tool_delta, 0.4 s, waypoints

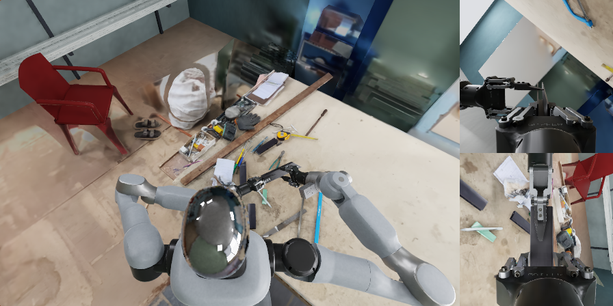R 221 955 545, -47 67 58, -33 -74 59, 42. L 189 964 533, 90 -7 42, -27 67 69, 16. Camera 1220, -1 83 56, 100 1 0

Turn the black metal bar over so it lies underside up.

R500500500500499501458 L499500500500500500539
